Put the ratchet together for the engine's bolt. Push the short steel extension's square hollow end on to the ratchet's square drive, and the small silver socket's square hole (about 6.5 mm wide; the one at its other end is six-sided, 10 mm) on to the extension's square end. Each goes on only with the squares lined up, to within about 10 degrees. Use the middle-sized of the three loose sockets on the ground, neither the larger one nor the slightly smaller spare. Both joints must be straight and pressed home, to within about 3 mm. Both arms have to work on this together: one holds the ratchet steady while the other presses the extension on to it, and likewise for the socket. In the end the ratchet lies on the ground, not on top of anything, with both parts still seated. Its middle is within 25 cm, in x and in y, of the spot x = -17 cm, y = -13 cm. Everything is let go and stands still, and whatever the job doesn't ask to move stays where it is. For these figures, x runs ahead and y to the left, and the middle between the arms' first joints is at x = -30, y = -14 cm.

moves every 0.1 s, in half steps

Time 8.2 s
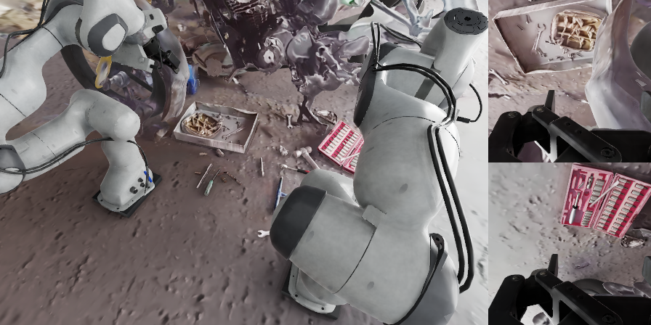C548 R615621412524587543411501546087e532581286 L434625473522588543411500546087e349612358

L523506482503508503467
L546512465505518507467
L569518447508526509471
L564516451508522508481
L567518449508524508490
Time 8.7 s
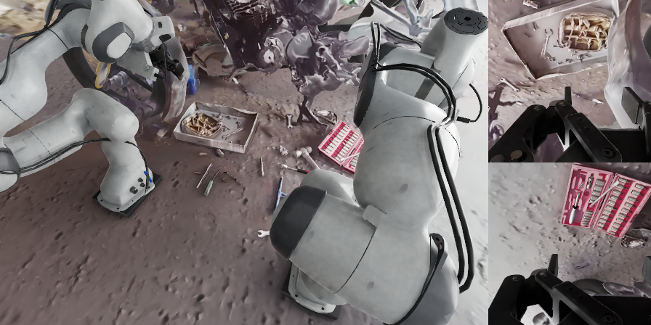C548 R615621412524587543411501546087e532581286 L441627467522587544416494555055e345612361

L572520450507524506500e457474542
L582522443508526508500e458462549
L570520450505522507500
L573522447503522507500
L577522445503524507500
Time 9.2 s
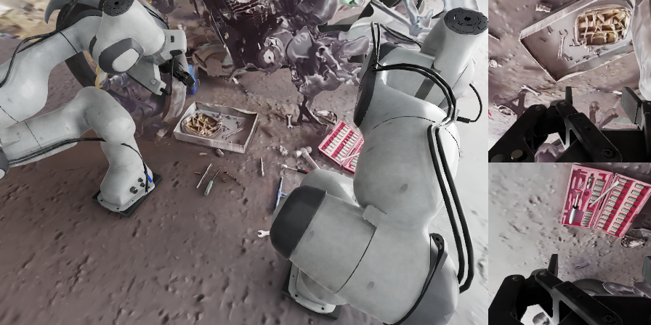C548 R615621412524587543411501546087e532581286 L452630458525585546426486566055e339610367

L585524440504524509500
L574520449503520507500
L577520445504522509500
L582520443502524510500
L590522435503526512500
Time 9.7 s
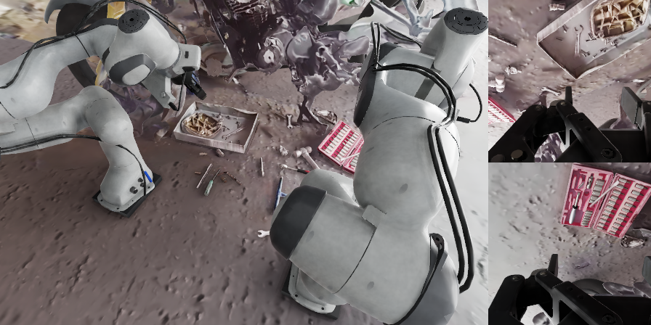C548 R615621412524587543411501546087e532581286 L463634450527584547437478575055e338602371

L577520445502522510500
L579524446500524511500
L586528446500528511500
L592534441500532511500
L575528451498524510500
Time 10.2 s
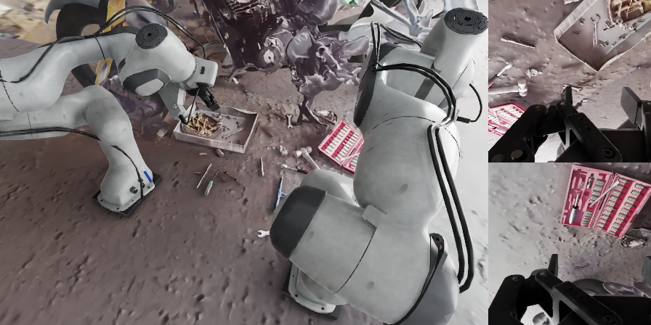C548 R615621412524587543411501546087e532581286 L476638443529583547450471582055e343591375

L577532452488530507500
L583536451480536504500
L571530458480532504500
L575538457476536504500
L581540456473540503500
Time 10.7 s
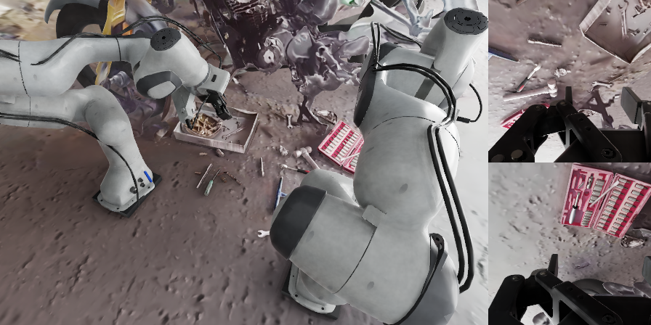C548 R615621412524587543411501546087e532581286 L487643437536586535467476591055e349579382

L570534461475534502500
L577542462474536505500
L584544462473540503500
L575538466475534502500
L579544466473536503500
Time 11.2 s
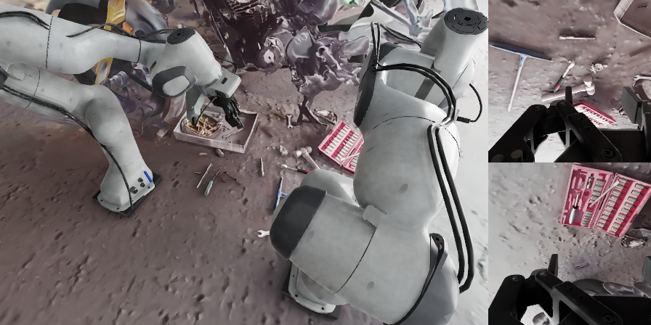C548 R615621412524587543411501546087e532581286 L497650433540590516488487598055e360565394

L586548467473540503500
L577540471477534501500
L582546473475536502500
L587552476475540502500
L576542478478532501500
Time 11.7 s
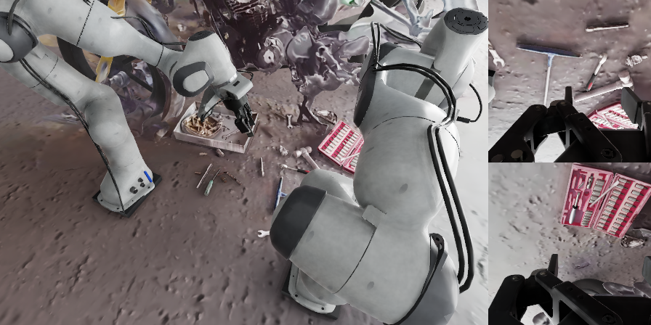C548 R615621412524587543411501546087e532581286 L508658430540591496510500599055e376556409

L581548485479532502500
L586554487480534504500
L577544487484528503500
L579554492493520514500
L581560496501514522500
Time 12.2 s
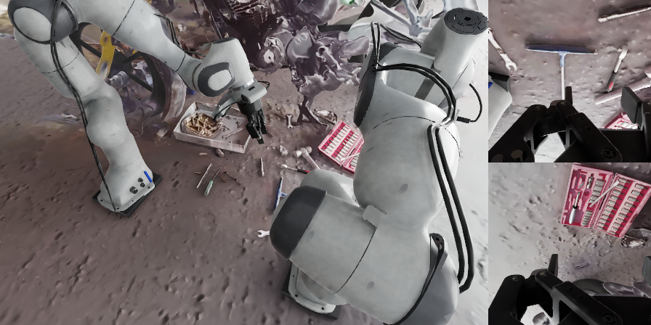C548 R615621412524587543411501546087e532581286 L518667429535592483526508596055e395554420

L586564498508512529500
L587570506510508533500
L589576514511506535500
L587580519511504536500
L567560515507502527500
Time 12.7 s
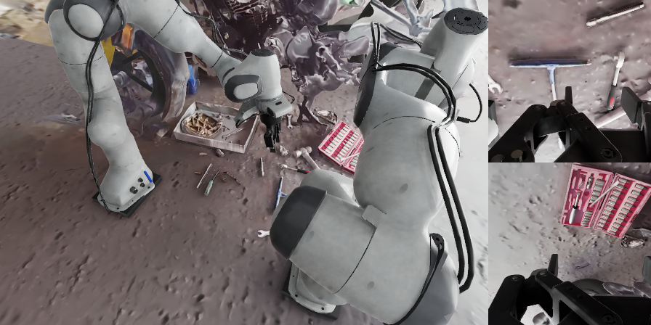C548 R615621412524587543411501546087e532581286 L530679431516598490531504595055e416558429

L566560517509502527500
L566560522510502528500
L570566526513504531500
L561552520511502526500
L565558520513502525500
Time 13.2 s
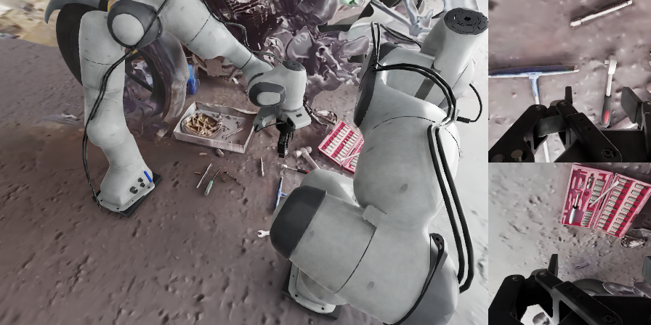C548 R615621412524587543411501546087e532581286 L539690435501600496533503594055e434567434

L566564522514502529500
L568566525515502530500
L561556521513502525500
L553556517511502519500
L540552513510500513500
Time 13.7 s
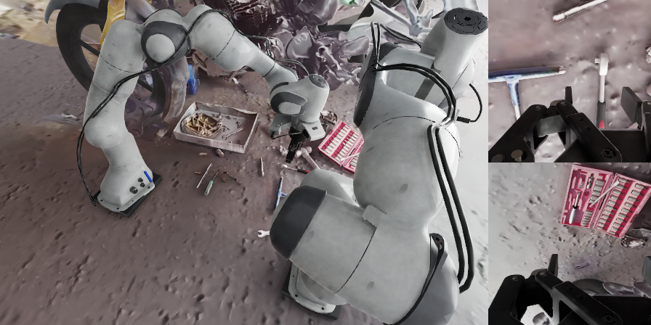C548 R615621412524587543411501546087e532581286 L546701438487599503535502594055e448579436

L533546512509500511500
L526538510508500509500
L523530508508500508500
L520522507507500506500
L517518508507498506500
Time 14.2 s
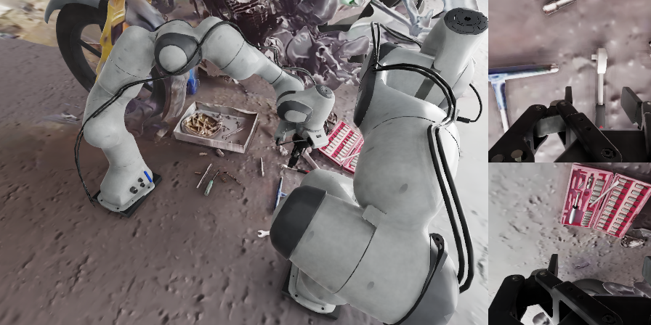C548 R615621412524587543411501546087e532581286 L549707439484599505536502593055e454585436

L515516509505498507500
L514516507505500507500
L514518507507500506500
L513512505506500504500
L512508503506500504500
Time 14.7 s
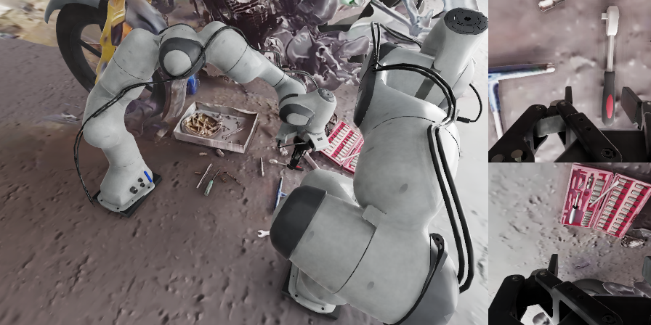C548 R615621412524587543411501546087e532581286 L550711439482598505536502593055e456588436

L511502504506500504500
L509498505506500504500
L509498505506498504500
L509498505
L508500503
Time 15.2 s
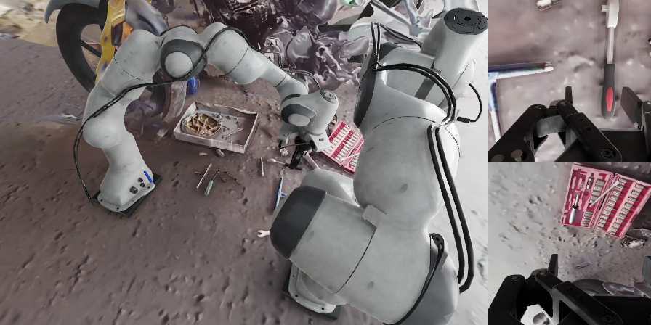C548 R615621412524587543411501546087e532581286 L550711440481598507535500594055e457589436

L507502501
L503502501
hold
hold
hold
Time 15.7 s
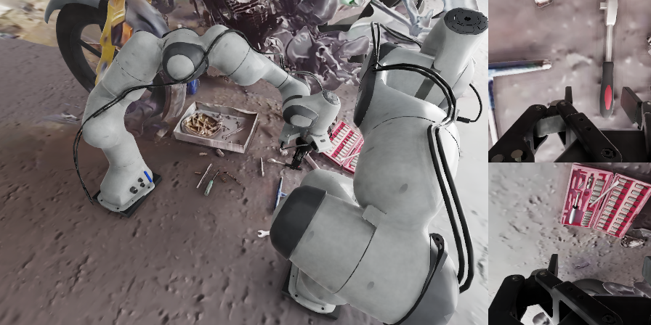C548 R615621412524587543411501546087e532581286 L551711440480598508535500594055e458591436

hold
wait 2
L477504517497500499473
L454512535497500499473
L438516548497500499476
L431516553499502498486
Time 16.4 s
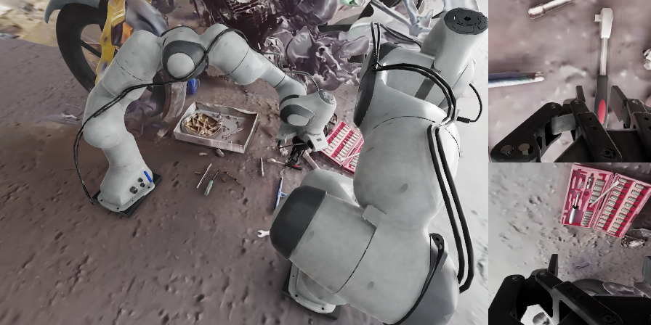C548 R615621412524587543411501546087e532581286 L547714445478597507533500594030e457590437

L436508545498504496495
L447510529498504496500
L459514516498504494500
L469516509498506494495
L476518504498506494495
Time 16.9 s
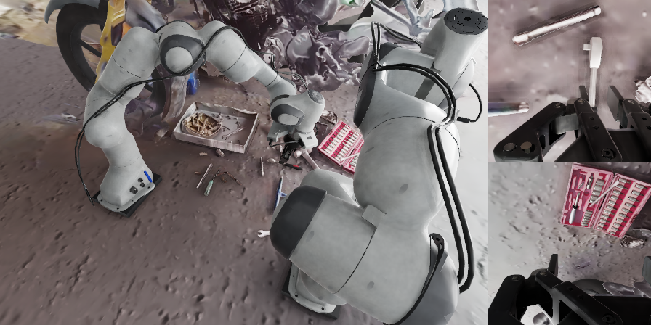C548 R615621412524587543411501546087e532581286 L541718450478597507532500595025e455587440

L481516502498506496500
L487514501498506496500
L490514502498506494500
L494516501498504494500
L494520501498504494500
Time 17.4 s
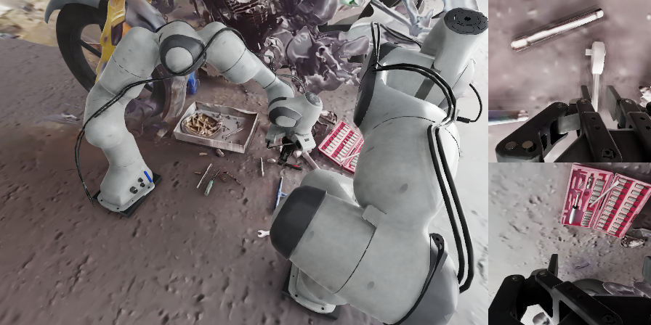C548 R615621412524587543411501546087e532581286 L539719450478597508533500594023e455587440

L494518501498504496500
L496514502498504496500
L496510502498504496500
L498508501498504494500
L498506501498504494500
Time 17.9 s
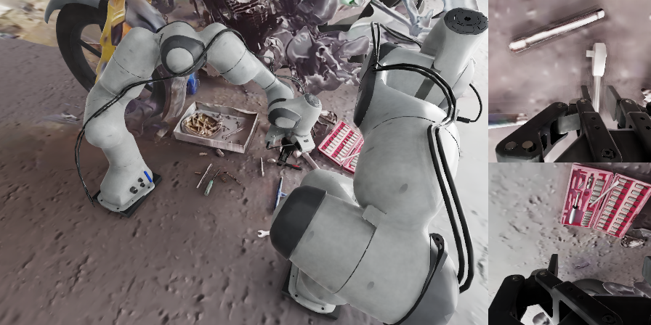C548 R615621412524587543411501546087e532581286 L539721450479597508533500594023e455588440

L498506501498504496500
L496506500
L496502502
hold
L496496502
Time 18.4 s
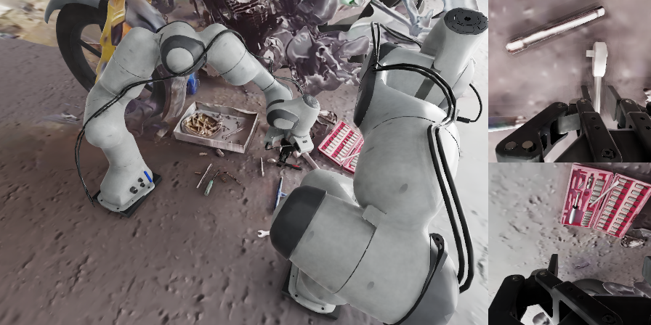C548 R615621412524587543411501546087e532581286 L539722450480598507534500594023e455588440

L498496501
L497494499
L499494498
L499494498
L497496497
L497498497
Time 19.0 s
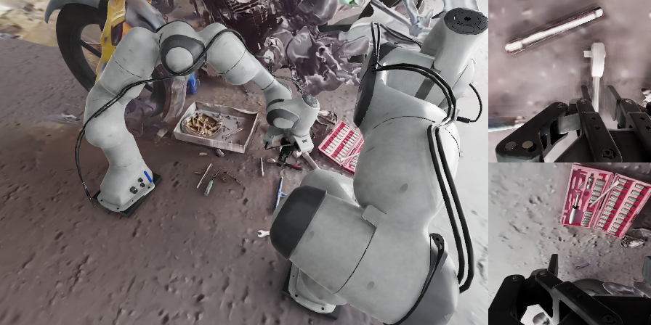C548 R615621412524587543411501546087e532581286 L539722450480598507535500594023e455588440

L497498497
hold
hold
hold
L500500500500500500476
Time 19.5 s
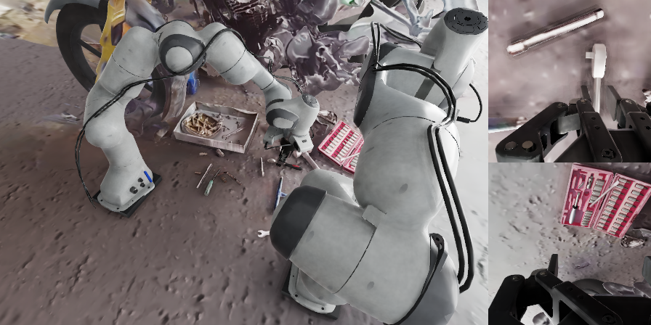C548 R615621412524587543411501546087e532581286 L539722450480598507535500594021e455587440

L500500500500500500476
L500500500500500500480
L500500500500500500490
L500500500500500500493
L500500500500500500493
L500500500500500500493
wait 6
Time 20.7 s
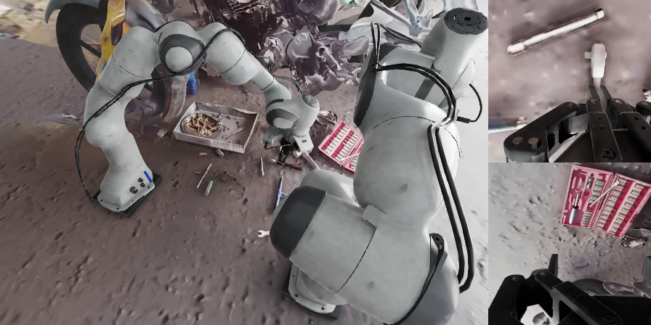C548 R615621412524587543411501546087e532581286 L539722450480598507535500594007e454587440

R474514505498490501467 L493476494501502502493
R448528511494480501467 L487452490503504503493
R422540516492472501469 L481428486506506504493
R428534514492474501479 L480430489506506504493
R422534512492472501487 L463440479511510506493
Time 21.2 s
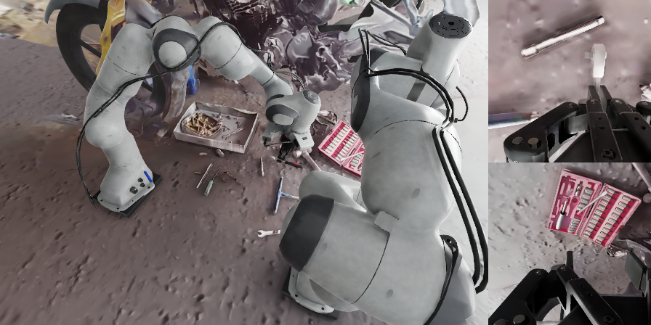C548 R607627415519589542407503536056e536582284 L537714448480598510538499593007e451583438

R420536511492470501500 L445454467517516510493
R410540513492468501500 L430464454521520513493
R425534508493474503500 L441472458520514511493
R423534507493472503500 L438470457520514511493
R421536508493470503500 L435468460522514510493
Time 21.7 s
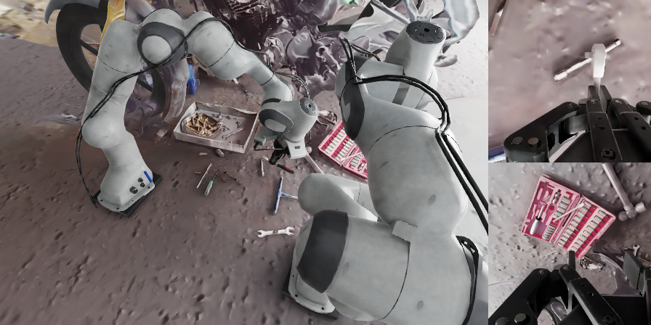C548 R594634418512591540402504520054e542582281 L528709440476595522550492587007e447576432

R411542510491466504500 L431464460524516511493
R425534508493472503500 L443468468521512508493
R425536508492472501500 L444468465521514508493
R421538510490470502500 L442470466521516508493
R414542513490468502500 L436470462523518512493
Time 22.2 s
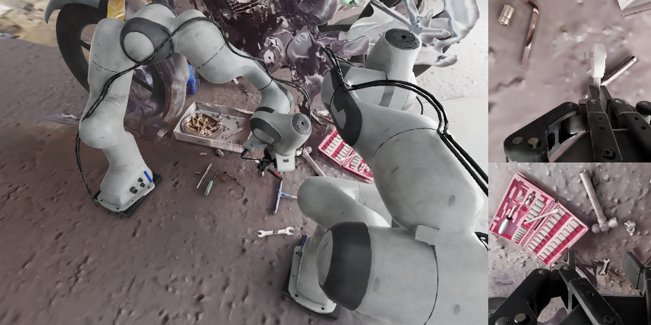C548 R580640420504593537400504502054e548582279 L517706432474589536561486578007e442572426

R429536513490474502500 L447474468519514509493
R428536516490474502500 L454476470517516508493
R425538517492472501500 L458478474515520509493
R415544521491468504500 L457478475514522513493
R430538519493474503500 L465482480511518510493
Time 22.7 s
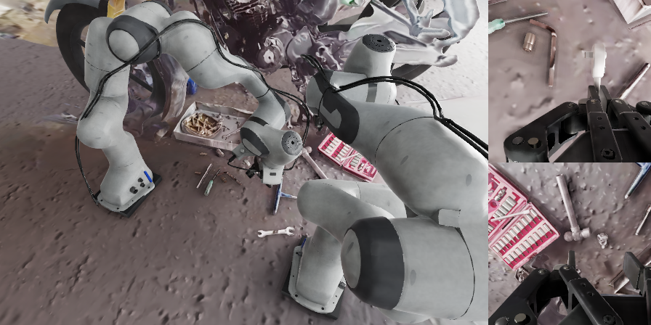C548 R566647421498595531401503485054e556578282 L508703426473584547571485568007e439569422

R427538518493476503500 L465482478512520512493
R425540517492476501500 L464482476512524512493
R414544517492474501500 L458482474513528514493
R428538516494478501500 L466484477510522513493
R428540516494478502500 L466482477510524513493
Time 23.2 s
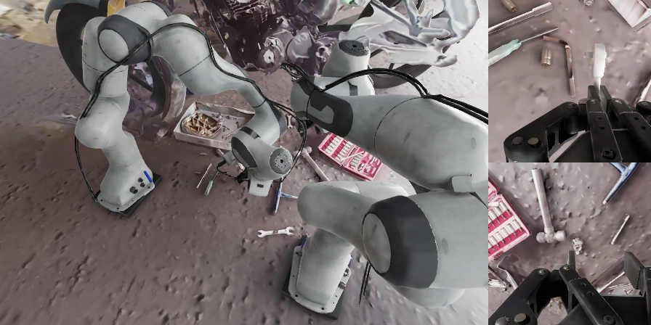C548 R553654423493596526404501471054e562572288 L501703420475579556581486557007e437568418

R424540515494476502500 L466480476511526515493
R415544515493474503500 L460480474512528517493
R427536512494478501500 L469482478510522513493
R425538513492478501500 L467482475509524511493
R421538514492476501500 L465480474509528511493
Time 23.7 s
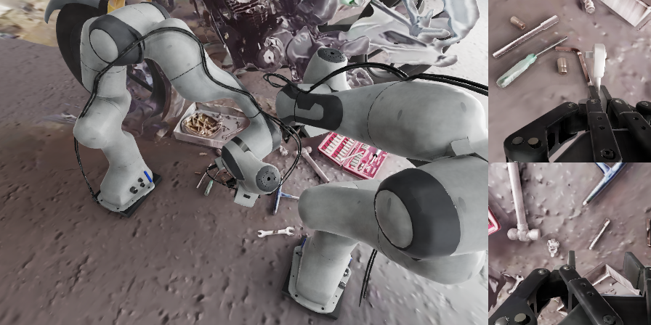C548 R541662424490597521409500458054e565565297 L494702415478574563590490543007e435567415

R410538519491474504500 L460478472510530513493
R425530519493478503500 L468478477509524511493
R422532521493478503500 L467476473508526509493
R417536520492478501500 L464476472506530508493
R407540521490474502500 L458474468505534507493
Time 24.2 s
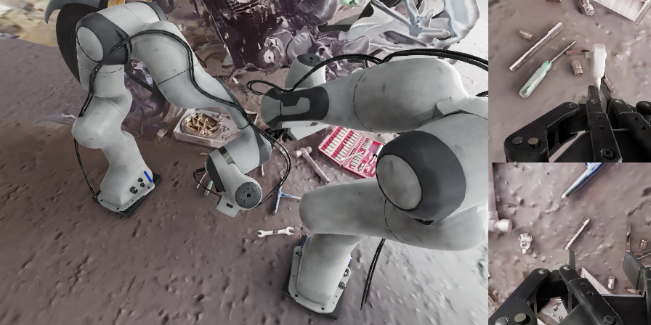C548 R528669425488598516416498446054e566559309 L487701409485570569596494527007e431566412

R421532519492478501500 L465476474504528505493
R419534519491478504500 L466474471504528505493
R415536521491478504500 L464474467504530505493
R405540521491476504500 L463476464505534507493
R419534519493480503500 L470478470504528505493
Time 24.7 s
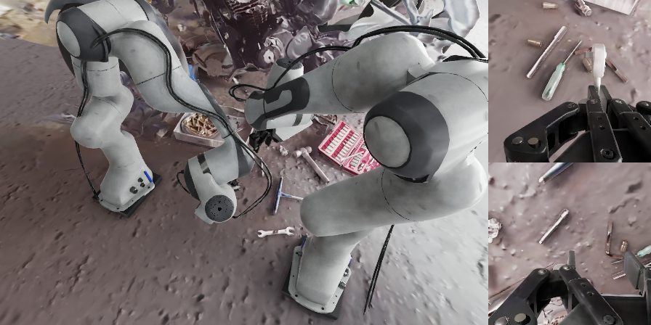C548 R514675426486599510424495435054e564555324 L479698403495568573599497510007e425563410

R415536521494478501500 L469478468504530505493
R414538522495476498500 L466476467504530505493
R405540521497474497500 L462476462502534506493
R419534519498478496500 L471478467502528504493
R420536521498476494500 L484482478501520502493
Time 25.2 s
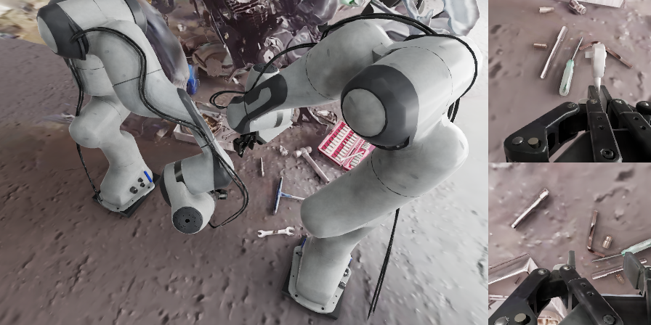C548 R500682427487599505434495425054e558553338 L471696397506566575600499493007e419560408

R419538524499474494500 L498486490501510502493
R409540526499474494500 L507490495499506503493
R423534522498480496500 L509494496
R418538522498480494500 L509494496
R414540524499478494500 L509496496
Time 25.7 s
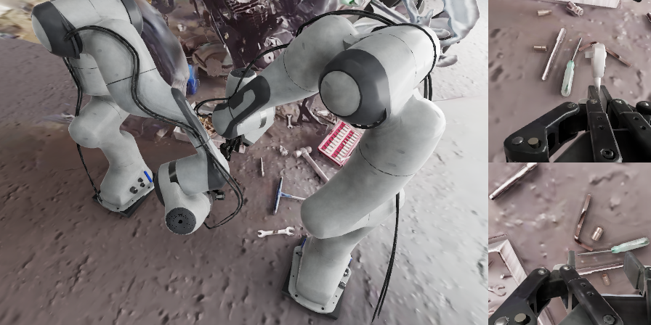C548 R489687429489599503445496417054e552554350 L470695396508566575599500490007e417560407

R404542526499476494500 L507496497
R418534522500482496500 L507496495
R416536523498482496500 L504498494
R414538524499480494500 L502500495
R405542523499478494500 L500500496
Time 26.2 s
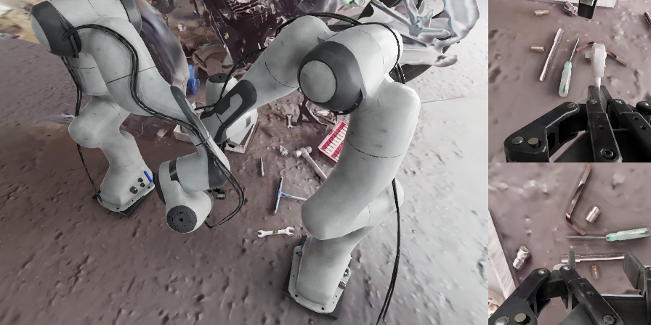C548 R474694431493600502459499409054e545559364 L471695396508566574599500489007e416559408

R419536519498482494500 L498500496
R418538518497482493500
R417538520497480493500
R414536522498478490500
R424532520499482492500
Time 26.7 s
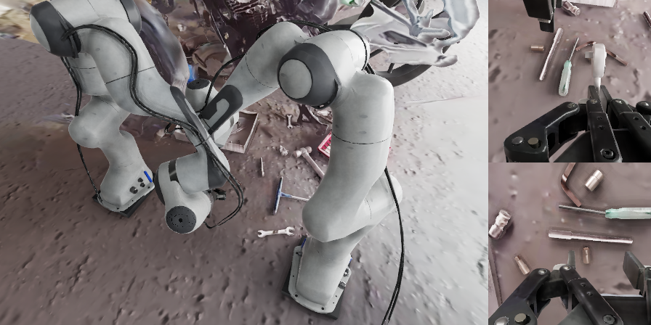C548 R460701433496600501472500404054e537566375 L471695396509567574599500488007e416559408

R440538517499488492500
R457540516499492494500
R472540516499494494500
R478536516499496494500
R483530516
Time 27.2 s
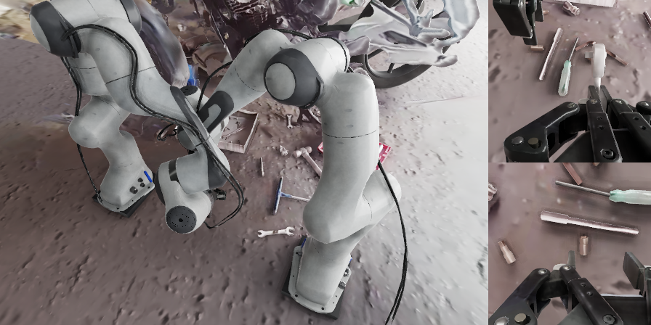C548 R453708433498600499478499402054e532572381 L471694396509567574599500488007e416559408

R485522515
R485518515503498497500
R486516513
R486516513
R486516513503498497500
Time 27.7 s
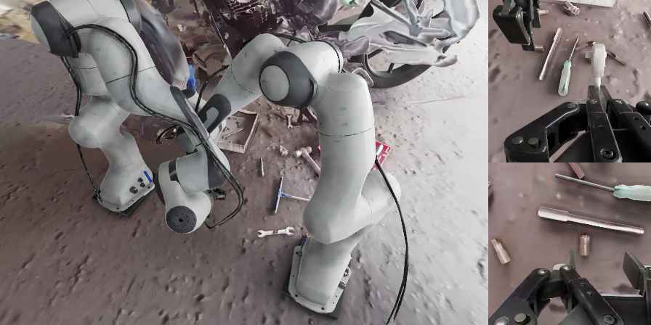C548 R452712434499600498480498402054e530574384 L471695396509567574599500488007e416559408

R487512514
R489506516
R493502514
R495500513
R497500512
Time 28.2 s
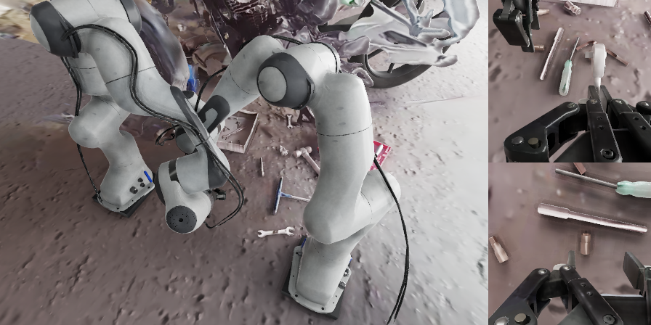C548 R451713434499600498481498402054e529575384 L471695396508567574599500489007e416559408

R497500512
R495500509
R498500505
hold
hold
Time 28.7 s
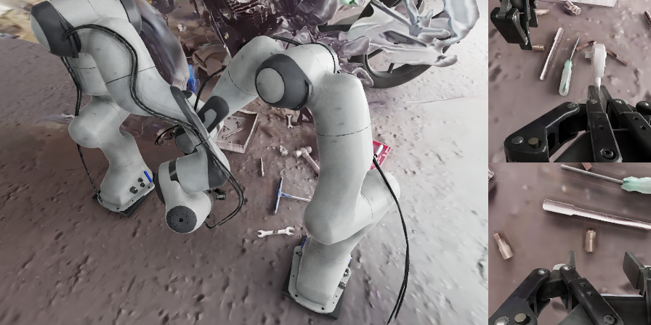C548 R450713435500600500481500402054e528576385 L471695396508567574599500489007e416559408

hold
hold
hold
hold
R506498528501488497472
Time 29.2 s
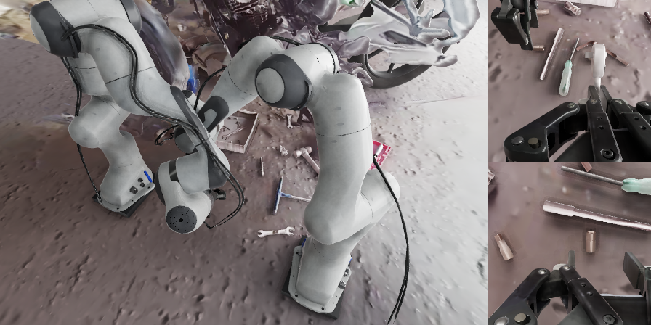C548 R450713436500600500481500402054e528576385 L471694396508567574599500489007e416559408

R512500558503476497472
R509500557501476497474
R511504571501472497483
R513506581500466496492
R509506566499472498500
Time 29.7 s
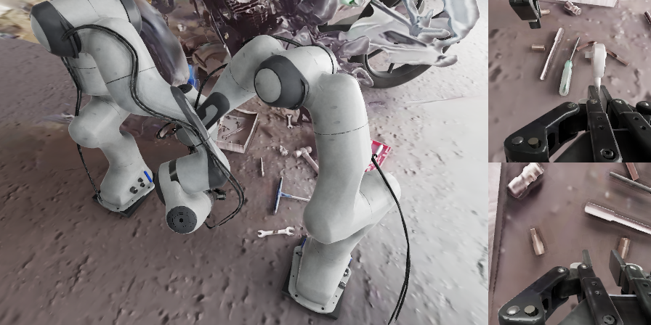C548 R453713447504600503495503400026e528579388 L471695396508567574599500489007e416559408

R509506572499468498500
R510506579498464496500
R505504563499470498500
R503510564499472498500
R503516558499472498500
